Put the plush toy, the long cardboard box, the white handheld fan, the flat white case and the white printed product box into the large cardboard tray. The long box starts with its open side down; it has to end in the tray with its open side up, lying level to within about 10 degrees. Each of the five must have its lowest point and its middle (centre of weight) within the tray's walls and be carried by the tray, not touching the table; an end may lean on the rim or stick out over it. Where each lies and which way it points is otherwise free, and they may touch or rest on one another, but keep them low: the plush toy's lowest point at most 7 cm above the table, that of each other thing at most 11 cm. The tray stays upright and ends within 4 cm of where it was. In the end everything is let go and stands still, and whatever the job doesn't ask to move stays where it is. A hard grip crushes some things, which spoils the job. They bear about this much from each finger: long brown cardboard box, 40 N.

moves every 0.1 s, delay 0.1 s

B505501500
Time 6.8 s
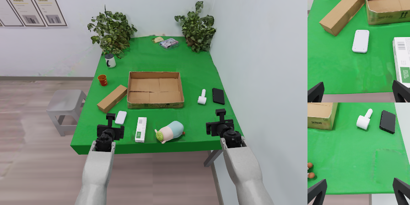C551 R587684364506561579599485504089e582653213 L443689360491563577599515499089e453653210 E500551

L500498501 B510501500
L499498501 B515502500
L499498501 B518503500
B520504500
B520504500
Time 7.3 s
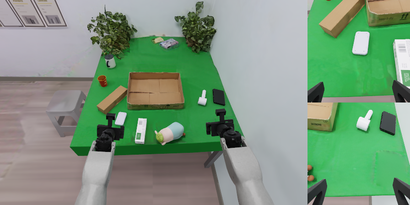C551 R585683363506561579599485504089e581653211 L441688358491563577599515499089e451653208 E500551

B520504500
B520504500
B520504500
B520504500
B520504500
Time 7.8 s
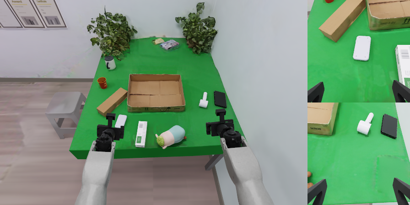C550 R588682366506561579599485504089e583651214 L444687361491563577599515499089e454651211 E500551

B520504500
B520504500
B520504500
B520504500
B519504500
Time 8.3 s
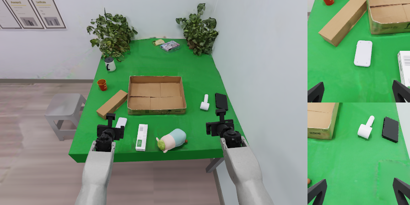C551 R586684364506561579599485504089e582653212 L443689360491563577599515499089e453653209 E500551

B519503500
B519503500
B520503500
B520504500
B520504500
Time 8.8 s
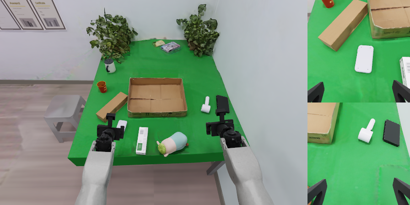C550 R585683367506561579599485504089e581652215 L442688363491563577599515499089e452653212 E500551

B520504500
B520504500
B520504500
B520504500
B520504500
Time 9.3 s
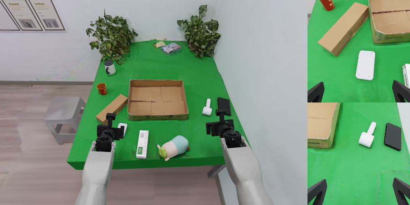C551 R588685361507561579599485503089e581654210 L444690358492563577599515498089e452655208 E500551

B520504500
B520504500
B520504500
B520504500
B520504500
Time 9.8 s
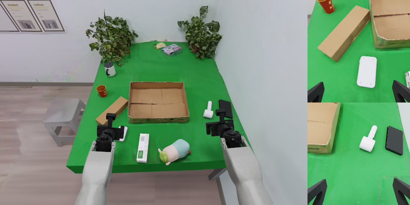C552 R587687360507561579599485503089e580656208 L443692357492563577599515498089e451656207 E500551

B520504500
B520504500
B519504500
B519504500
B519504500
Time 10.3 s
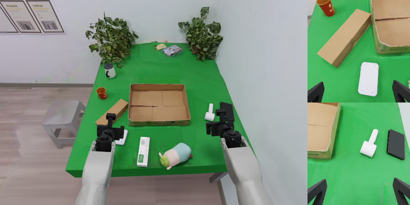C551 R584683364506561579599485504089e579652213 L440687360491563577599515499089e450652210 E500551

B520503500
B520503500
B520503500
B520504500
B520504500
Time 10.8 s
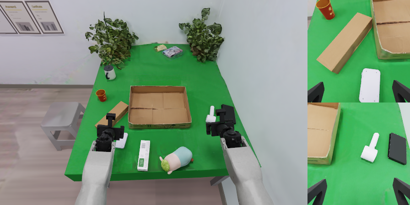C551 R585682364506561579599485504089e580651212 L442687360491563577599515499089e451651210 E500551

B520504500
B520504500
B520504500
B520504500
B520504500
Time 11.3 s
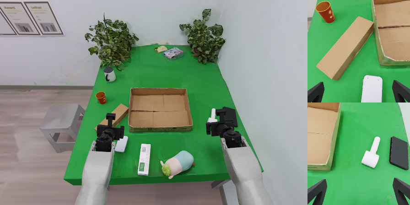C551 R591686367506561579599485504089e586655215 L447691363491563577599515499089e457655212 E500551

B520504500
B520504500
B520504500
B520504500
B520504500
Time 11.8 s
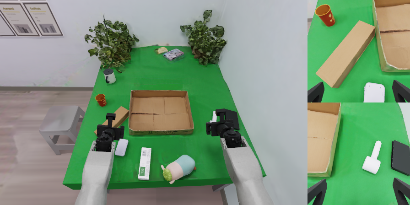C551 R586685363506561579599485504089e582654211 L442690358491563577599515500089e452654208 E500551

B519504500
B519504500
B519504500
B520504500
B520504500
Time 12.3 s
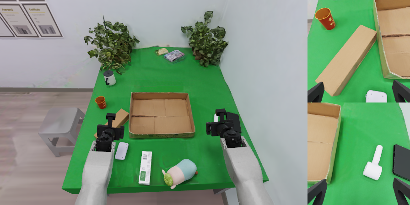C551 R589684359506561579599485504089e584653208 L445689355491563577599515499089e455653205 E500551

B520504500
B520504500
B520503500
B520503500
B520503500
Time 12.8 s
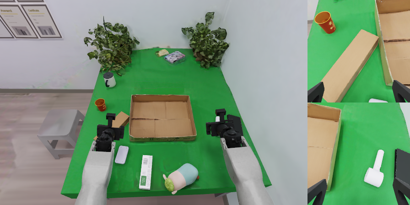C551 R587683358506561579599485505089e583653206 L443688353491563577599515500089e453653202 E500551

B520504500
B520504500
B520504500
B520504500
B520504500
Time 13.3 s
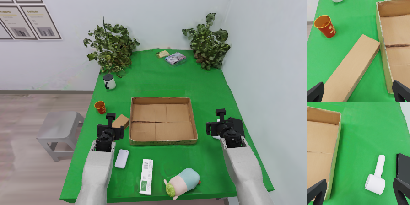C551 R587683364506561579599485504089e582652212 L443688360491563577599515499089e453652209 E500551

B520504500
B520504500
B520504500
B519504500
B519504500
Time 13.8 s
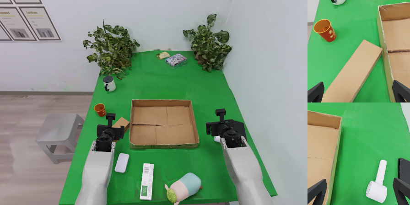C551 R583682363506561579599485504089e578651211 L439686359491563577599515499089e449651208 E500551

B519504500
B520504500
B515503500
B510502500
B506502500
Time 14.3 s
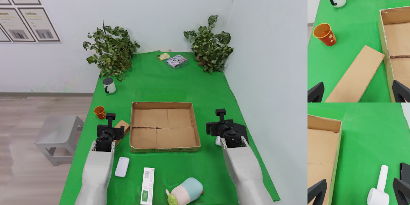C551 R584684357508561579599485502089e576653205 L440689356493563577599515497089e446653205 E500551

hold
hold
hold
hold
E499561
E500561
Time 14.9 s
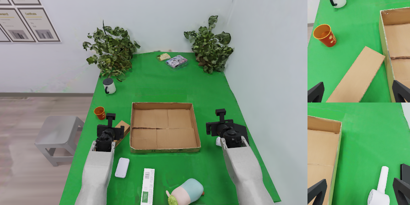C551 R584684357508561579599485502089e576653205 L440689356493563577599515497089e446653205 E500552

E500527
hold
hold
L501501493
L502501486
L505505471499501499500
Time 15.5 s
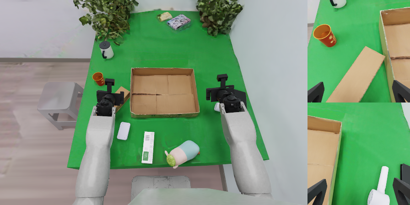C563 R586680364506561579599485504089e581649212 L443684359492563577599515499089e451649206 E500563

L506511459498503498500
L507520447497505496500
L508526439496506494500
L506531437496506494500
L507535437496506494500
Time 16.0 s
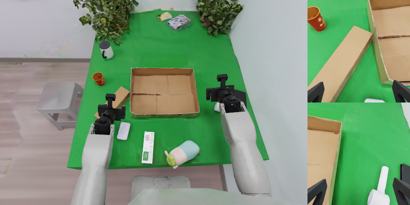C563 R586680364506561579599485504089e581649212 L448692335503566575599507491089e450646187 E500563

L508537443496505496500
L507537447497504497500
L506533461498502498500
L505531472
L504524489
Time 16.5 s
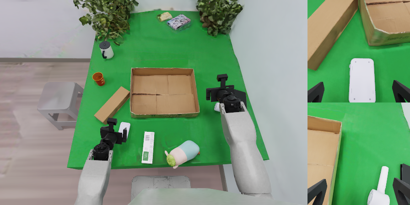C563 R586680364506561579599485504089e581649212 L451707315510568572599501485089e448641171 E500563

L502518500
L501509504
L501502504
hold
hold
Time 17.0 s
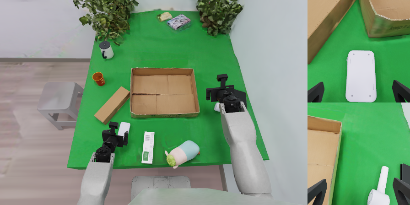C563 R586680364506561579599485504089e581649212 L451713313510569572599501485089e448641171 E500563

hold
hold
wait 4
L502506502498500501500
L503512505497501501500
L505522510494501500500
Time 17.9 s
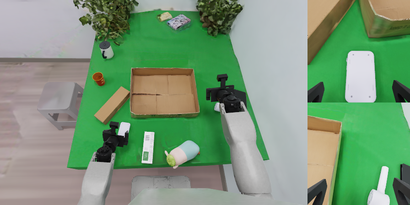C563 R586680364506561579599485504089e581649212 L452714314510569571599502485089e449641172 E500563

L504529512492501500500
L502530513495501500500
L502526513
L500523510
L502521507
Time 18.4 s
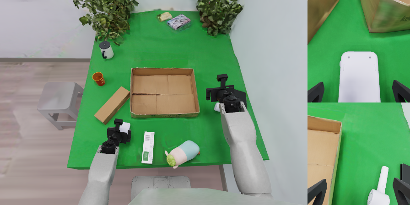C563 R586680364506561579599485504089e581649212 L453728320510574566599501484089e449645183 E500563

L502515505
L501512503
L500505503500500500492
L500501502500500500492
L501500500500500499485
